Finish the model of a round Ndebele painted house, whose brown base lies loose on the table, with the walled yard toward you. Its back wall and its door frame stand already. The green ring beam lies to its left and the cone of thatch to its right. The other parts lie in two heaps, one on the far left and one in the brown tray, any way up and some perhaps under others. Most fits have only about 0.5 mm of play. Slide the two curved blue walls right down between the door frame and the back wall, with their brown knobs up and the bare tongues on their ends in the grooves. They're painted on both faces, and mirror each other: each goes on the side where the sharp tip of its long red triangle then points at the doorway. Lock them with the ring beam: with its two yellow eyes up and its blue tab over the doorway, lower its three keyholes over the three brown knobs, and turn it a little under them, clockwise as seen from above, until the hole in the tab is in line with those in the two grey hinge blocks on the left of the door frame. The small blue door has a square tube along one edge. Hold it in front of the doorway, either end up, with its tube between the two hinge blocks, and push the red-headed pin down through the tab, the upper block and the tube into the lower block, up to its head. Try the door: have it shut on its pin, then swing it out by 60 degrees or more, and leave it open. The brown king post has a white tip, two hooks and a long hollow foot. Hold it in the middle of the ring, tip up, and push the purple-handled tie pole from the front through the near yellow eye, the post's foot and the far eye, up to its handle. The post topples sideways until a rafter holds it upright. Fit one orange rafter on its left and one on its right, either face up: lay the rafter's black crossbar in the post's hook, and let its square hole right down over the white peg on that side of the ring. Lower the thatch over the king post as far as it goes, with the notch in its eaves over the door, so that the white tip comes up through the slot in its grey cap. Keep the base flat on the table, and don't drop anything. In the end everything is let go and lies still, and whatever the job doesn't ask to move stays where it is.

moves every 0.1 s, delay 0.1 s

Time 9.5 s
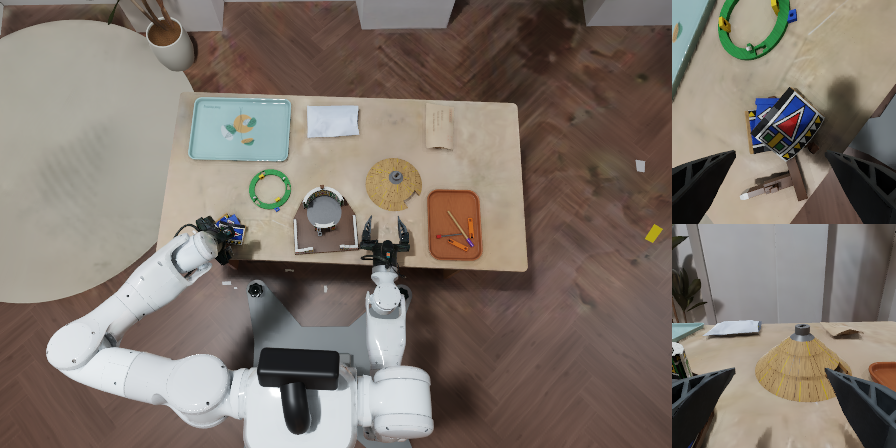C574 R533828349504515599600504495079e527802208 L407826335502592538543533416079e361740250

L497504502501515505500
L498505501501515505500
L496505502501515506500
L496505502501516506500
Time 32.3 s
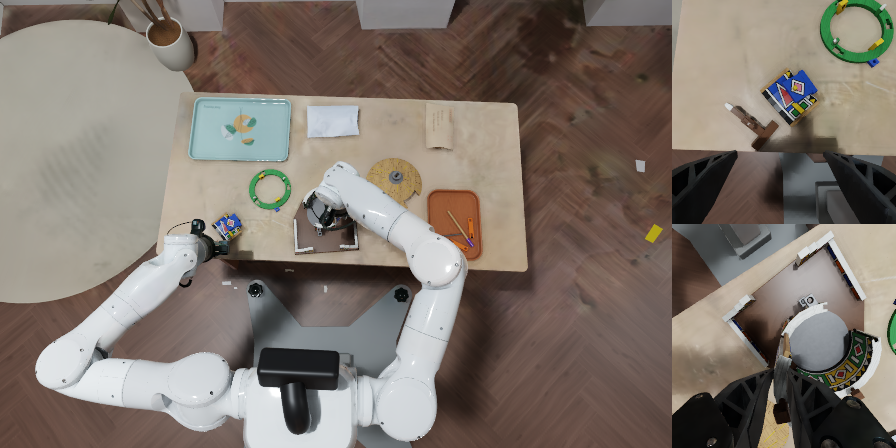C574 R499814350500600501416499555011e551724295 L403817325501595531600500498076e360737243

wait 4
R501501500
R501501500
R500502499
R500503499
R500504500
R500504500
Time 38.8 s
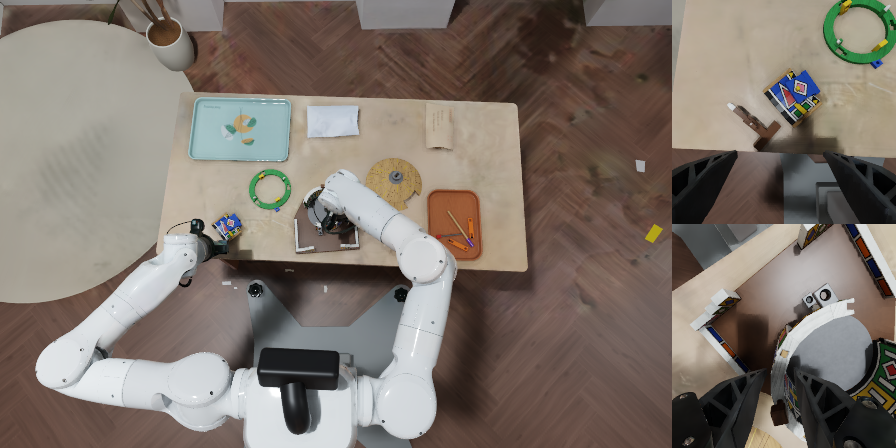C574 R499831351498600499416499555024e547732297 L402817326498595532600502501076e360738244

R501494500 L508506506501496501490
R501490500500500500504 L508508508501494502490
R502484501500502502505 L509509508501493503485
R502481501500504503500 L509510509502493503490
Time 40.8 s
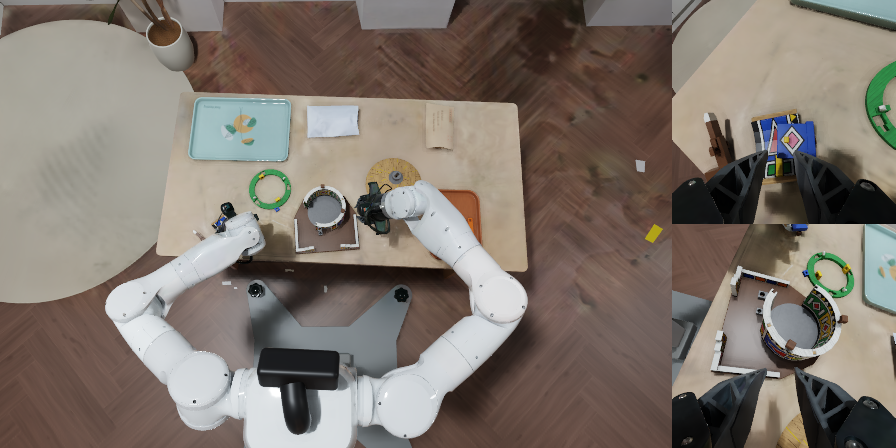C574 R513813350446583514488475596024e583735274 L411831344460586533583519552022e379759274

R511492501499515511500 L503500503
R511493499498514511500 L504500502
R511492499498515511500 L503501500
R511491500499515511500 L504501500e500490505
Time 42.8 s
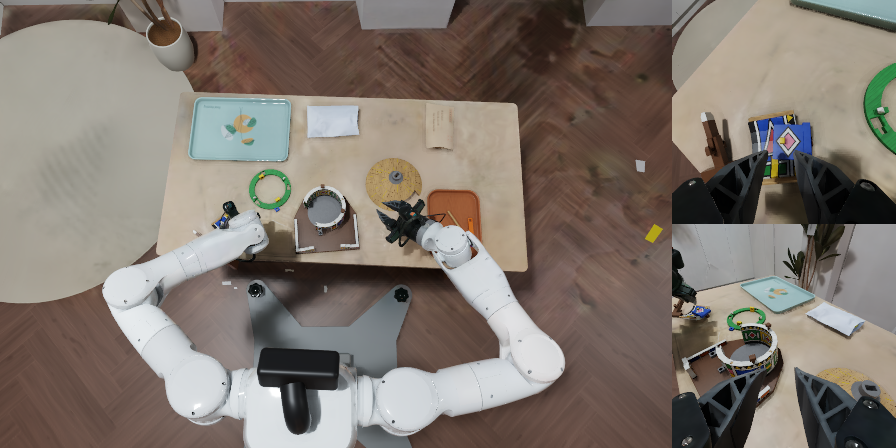C574 R528802349435550557566500575024e599740245 L412831345459585532582519554022e381748281

hold
hold
hold
hold
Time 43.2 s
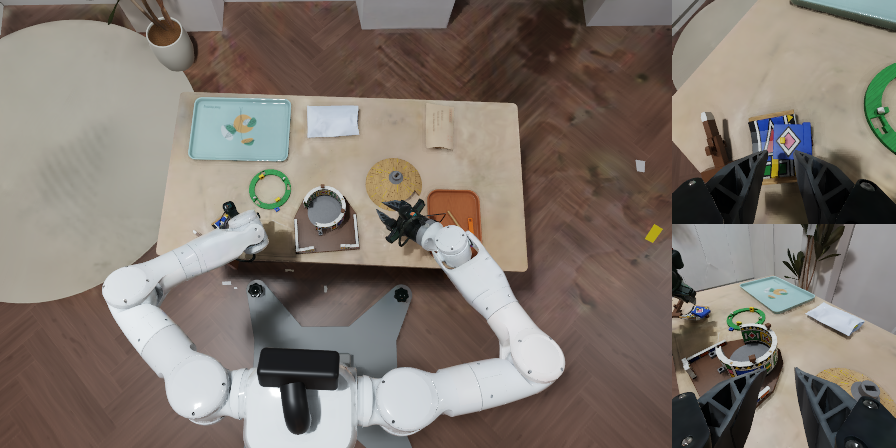C574 R528802349435550557566500575024e599740245 L412831345459585532582519554022e381748281

hold
L499502501
L498504502500500499500
L496508503499500498500
L493512503
L491512503499499499500e501495502
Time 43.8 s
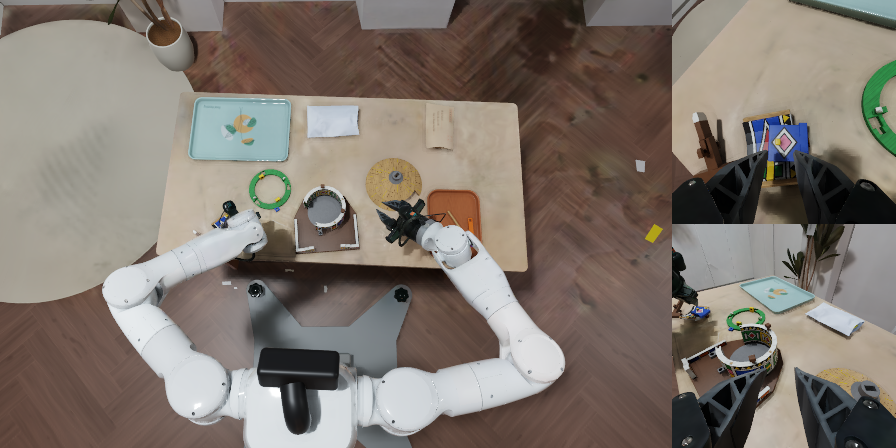C574 R528801349435550557566500575024e599740245 L412834346461586532583518553022e381748281

L492510503e501494503
L494506504
L497504502
L497504501
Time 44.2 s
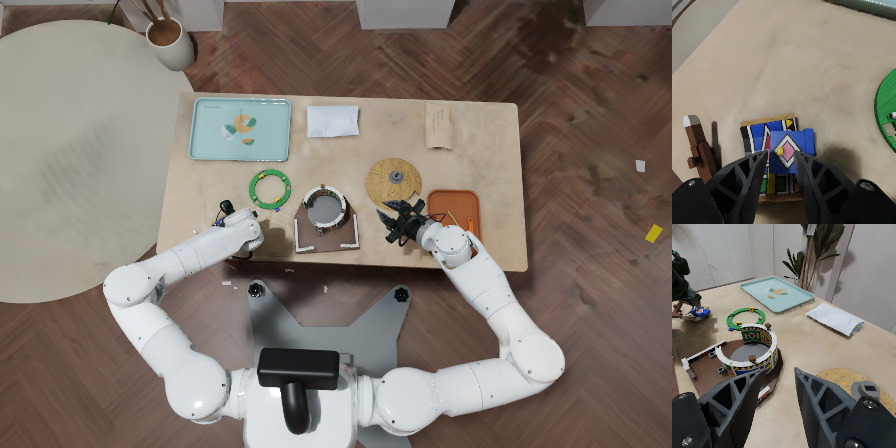C574 R528801349435550557566500575024e599740245 L410837347462587531583517554022e381747282

L497506502
L497507502
L497506501e502496504
L497505501e502495504
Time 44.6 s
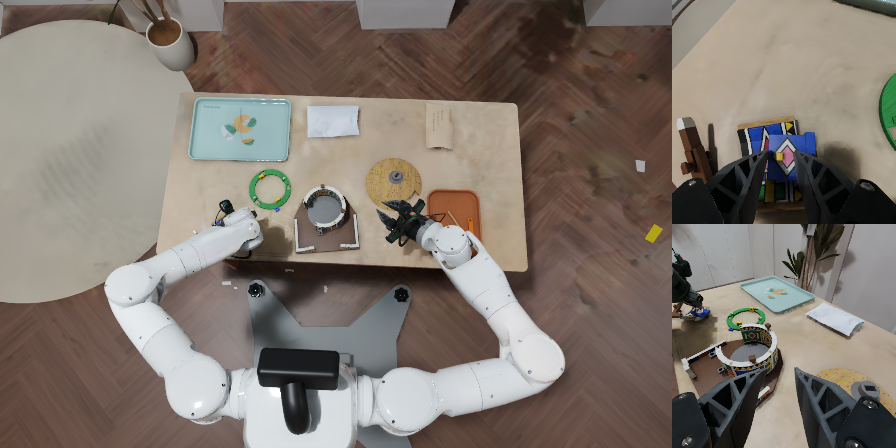C574 R528801349435550557566500575024e599740245 L409839348462587531583517554022e381747282

L497501502500500500478
L499501500500500500478
L499501500500500500491
hold
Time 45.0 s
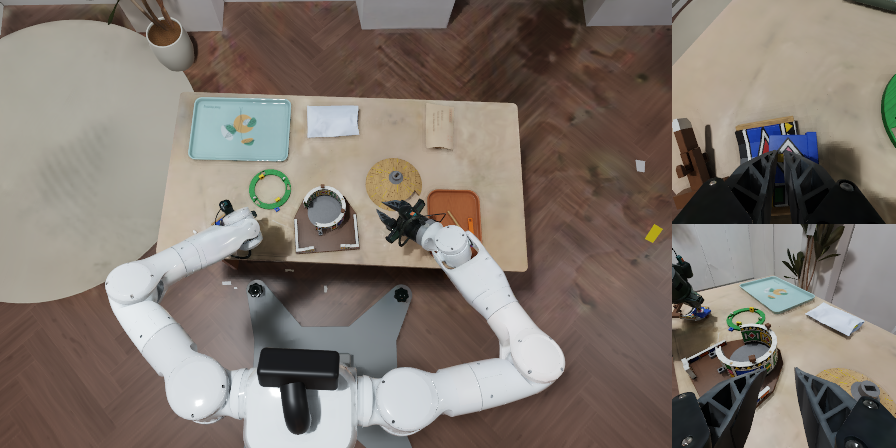C574 R528801349435550557566500575024e599740245 L409840348462587532583517553005e382746283

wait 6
L499501499500500500514
hold
hold
L498500499499500501492
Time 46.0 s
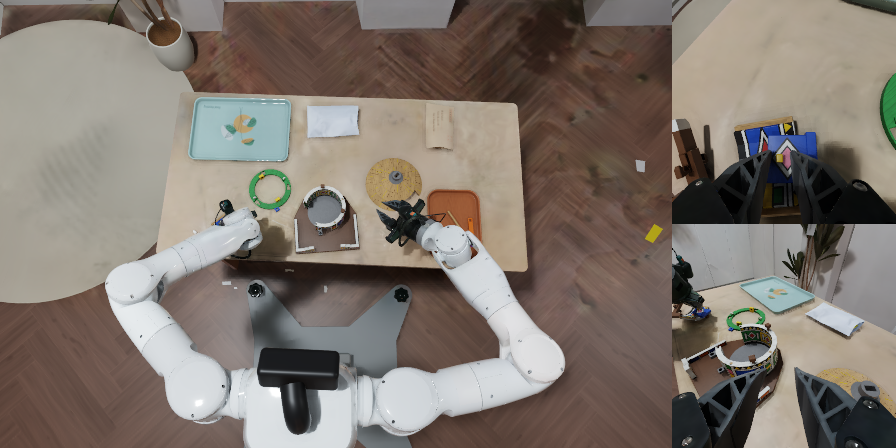C574 R528801349435550557566499575024e599740245 L409840349462587532583517553017e382746283

L498500499499500501491
L499500499500500500495
hold
hold
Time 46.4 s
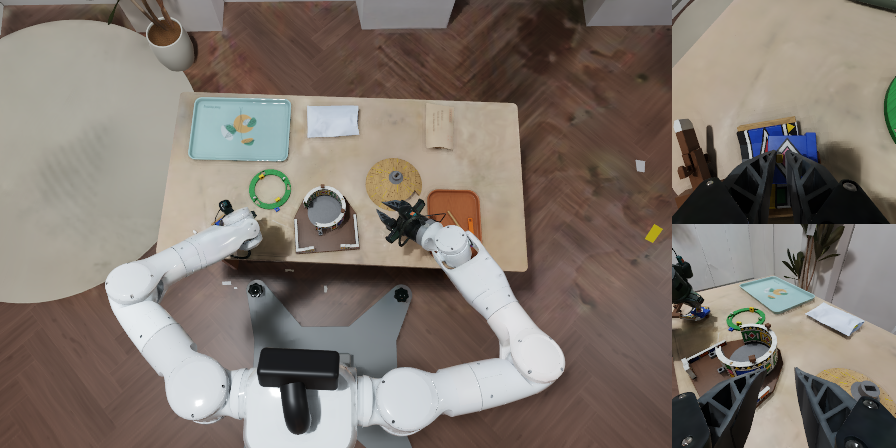C574 R528801349435550557566499575024e599740245 L408840348462587531583517553008e382746283

hold
L501500500500500500506
L501500500500500500506
L502496499500500500510
L504493497500500500507
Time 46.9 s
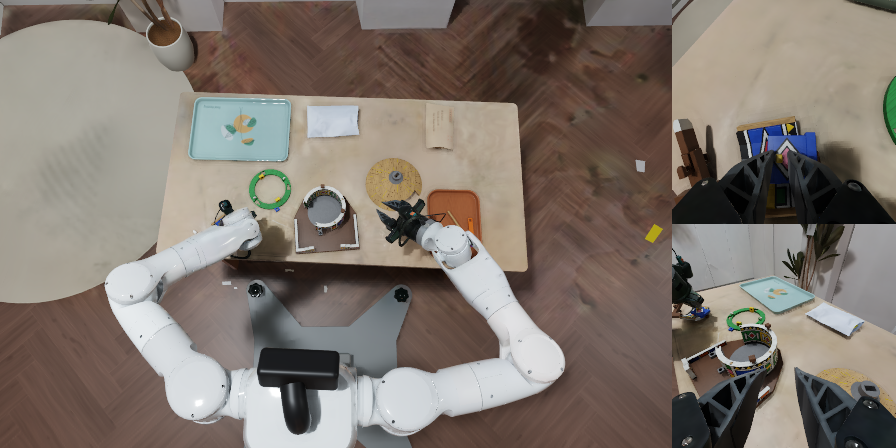C574 R528801349435550557566499575024e599740245 L408840348462587531583517553013e382746283

L504488497500500500505
L504484498
L505483499e499488502
L505484499e500487503
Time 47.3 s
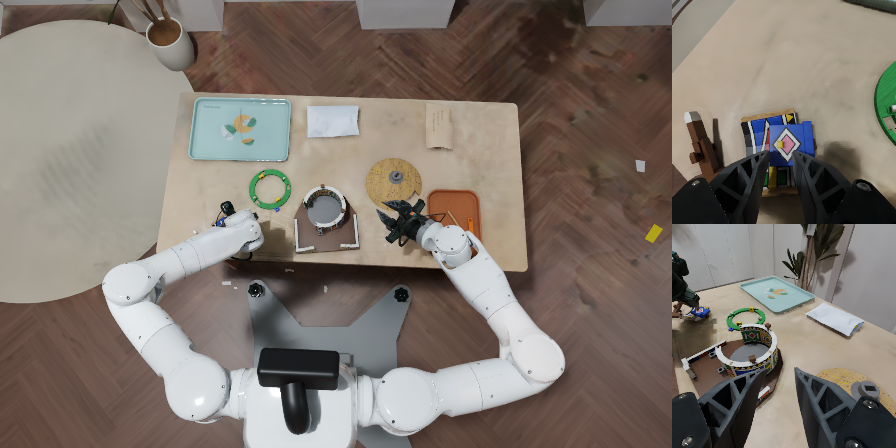C574 R528801349435550557566499575024e599740245 L411836346462587531583518553019e381745283

L502487500
L502490500
L500493500
L499494501
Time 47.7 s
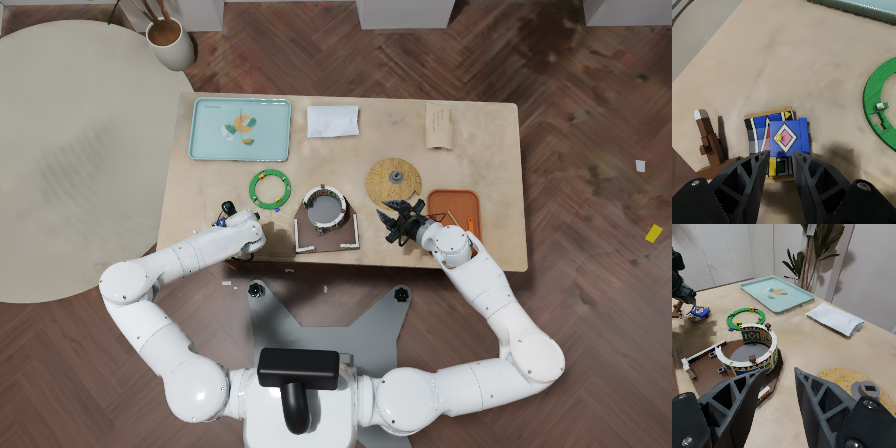C574 R528801349435550557566499575024e599740245 L413833345462587531583517552020e381741283

L499496502e502493503
L499497502e502493503
L499496503
L501497503
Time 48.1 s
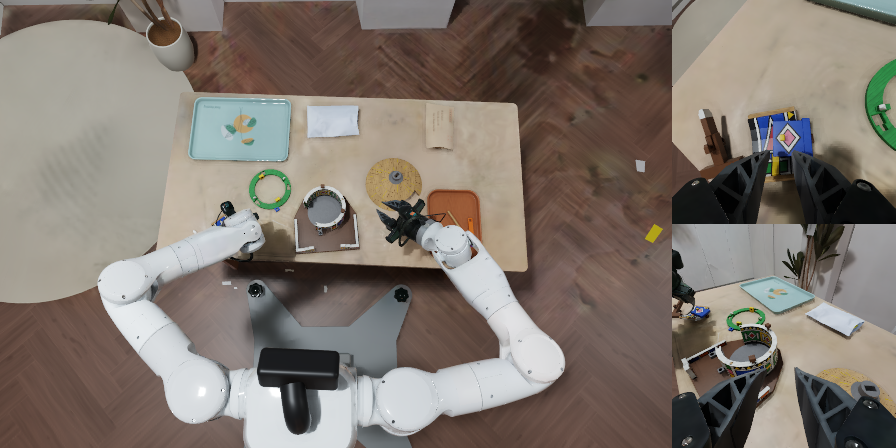C574 R528801349435550557566499575024e599740245 L412832345462587531583517553020e381740283

L502498503
L501498502
L500498501
hold
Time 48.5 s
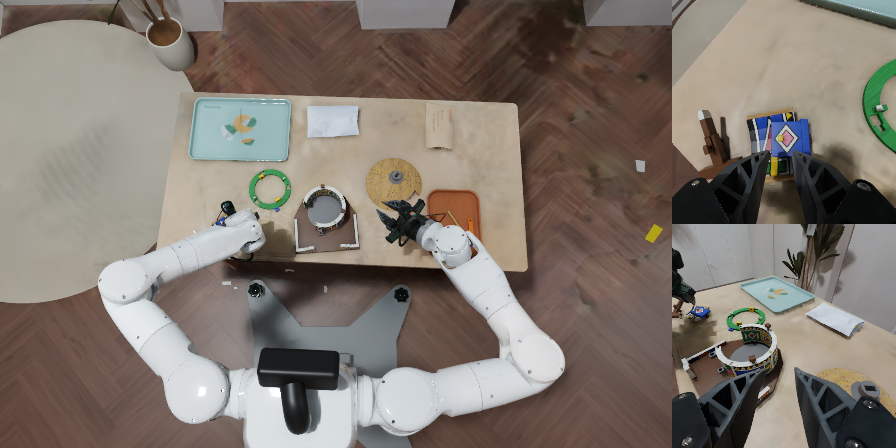C574 R528801349435550557566499575024e599740245 L412831345462587531583517553020e381740283

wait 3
L499502501
L498504501
L496508502500499500500
L495511502500498501500
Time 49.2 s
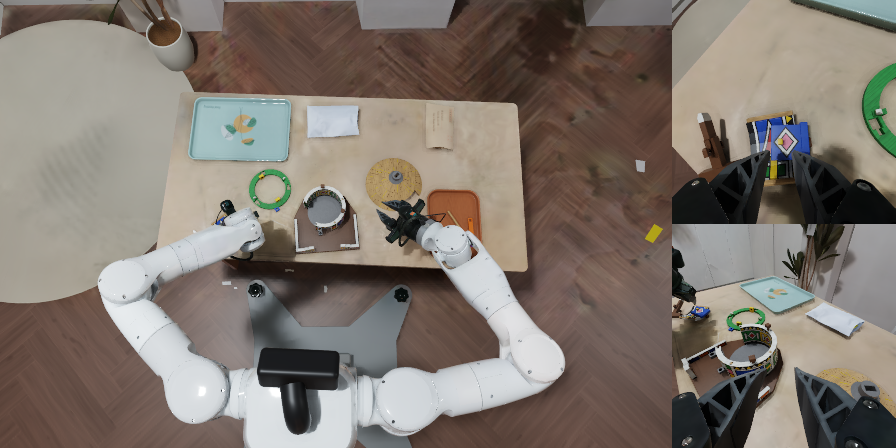C574 R528801349435550557566499575024e599740245 L412832346462587531583517554020e382740284

L494512503e506500506
L495512503499499500500e505499505
L494508503
L496507503500499500500
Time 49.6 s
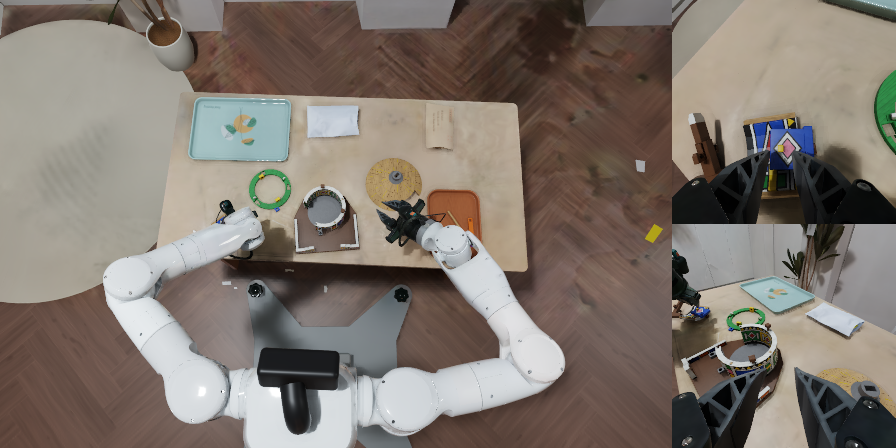C574 R528801349435550557566499575024e599740245 L410836347461587531582517555020e383740285

L497508501
L497509501
L497507501500499500500
L498506500
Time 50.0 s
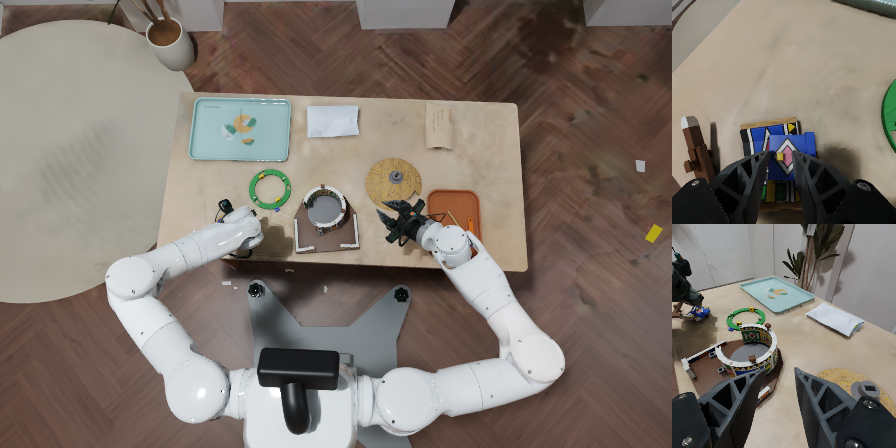C574 R528801349435550557566499575024e599740245 L408838348461587530581517556020e383741285

L498505500
L499504500500500500481e504497504
L499502500500500501481e503497504
L499500500499500501493
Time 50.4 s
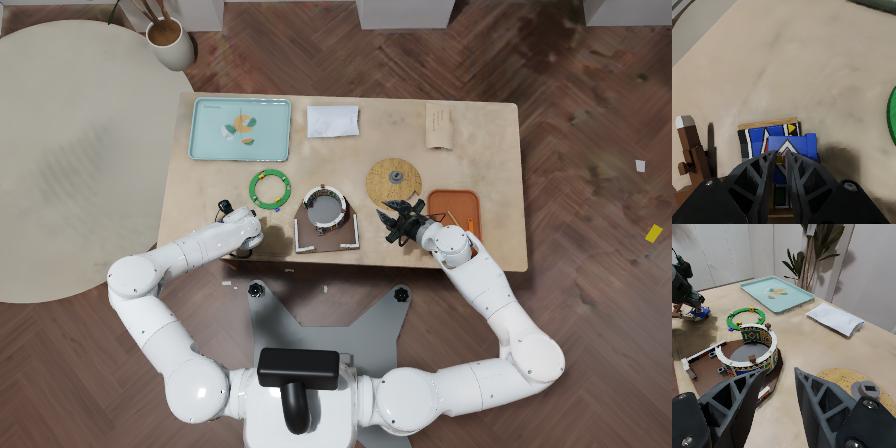C574 R528801349435550557566499575024e599740245 L408840348460587530581517556005e384741286

hold
hold
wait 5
L500501499500500500514
hold
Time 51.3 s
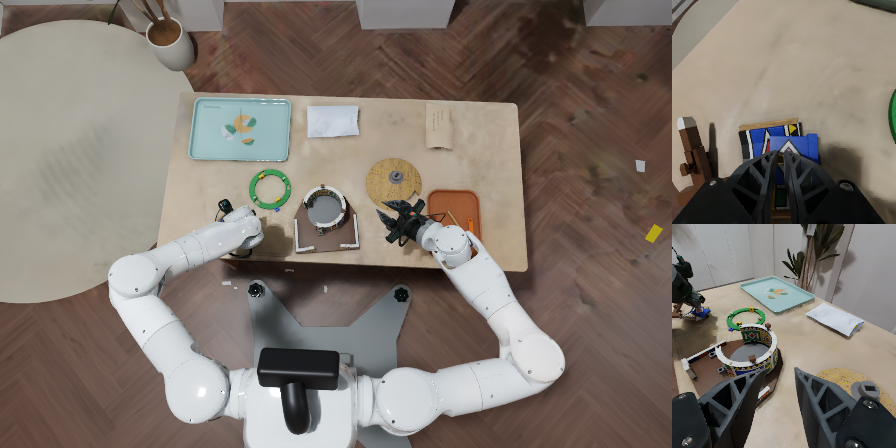C574 R528801349435550557566499575024e599740245 L408840348460587530581518556007e385741286

hold
L500501500500500500492
L500501500500500500491
hold
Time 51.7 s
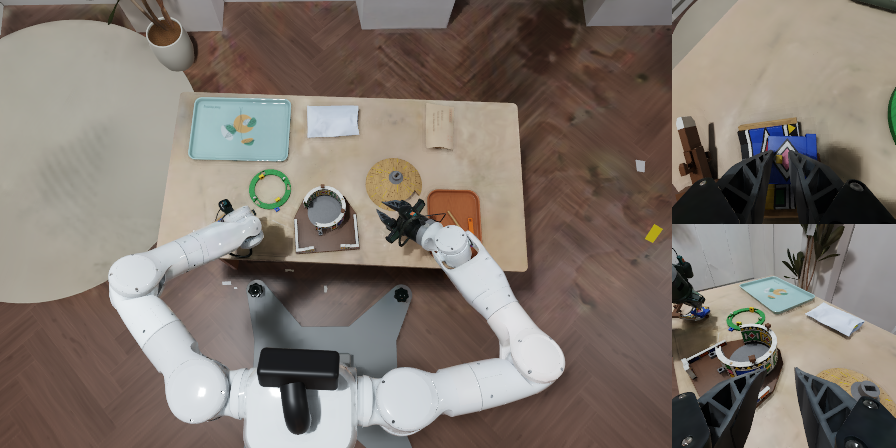C574 R528801349435550557566499575024e599740245 L408840348460587530581518556009e385741286

hold
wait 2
L500500500500500500505
L500500500500500500505
L502496498500500500510
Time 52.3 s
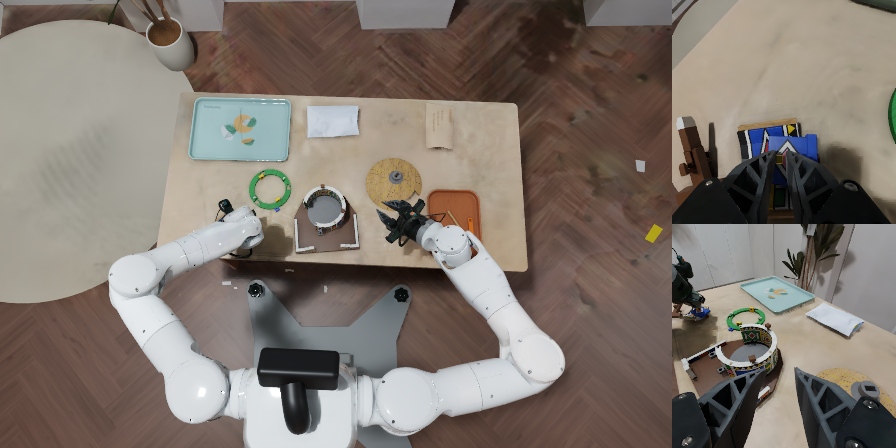C574 R528801349435550557566499575024e599740245 L408840349460587530581518556011e385741286

L503493497500500500507
L505488497500500500506
L504484498
L504483498
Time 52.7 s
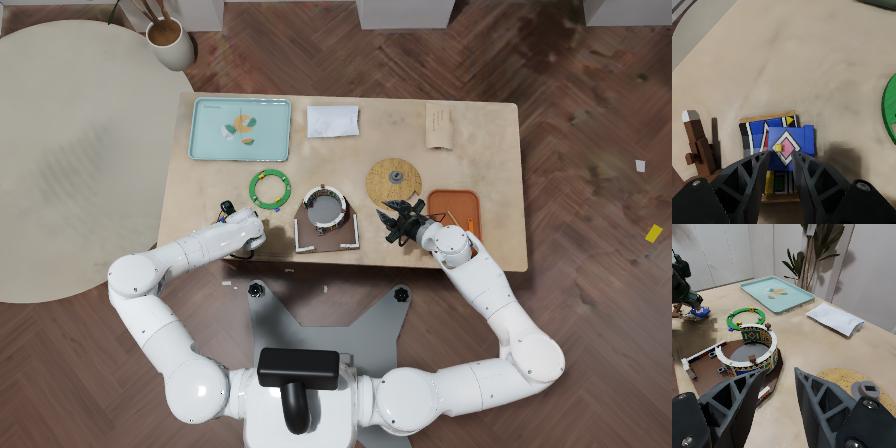C574 R528801349435550557566499575024e599740245 L410838347460587529581519556019e384740286

L504483498
L502487499
L501490500e500488501
L499492500e501488502
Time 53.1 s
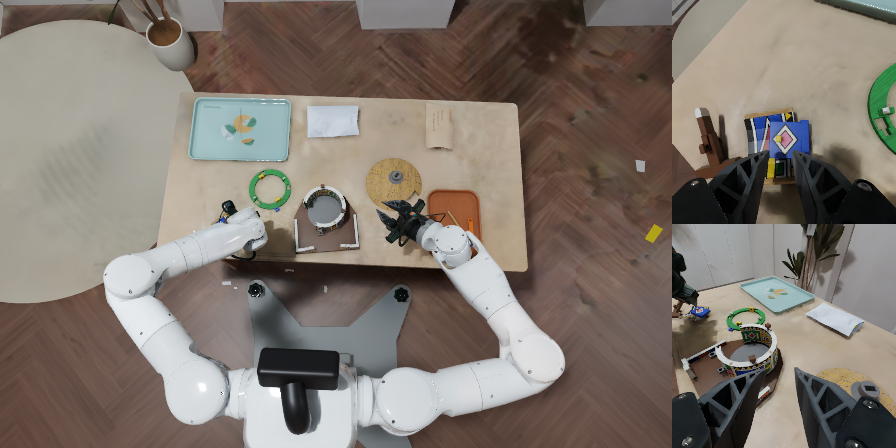C574 R528801349435550557566499575024e599740245 L412833345460587529581518556020e384737286

L500493503
L501495502
L501497502
L500497502
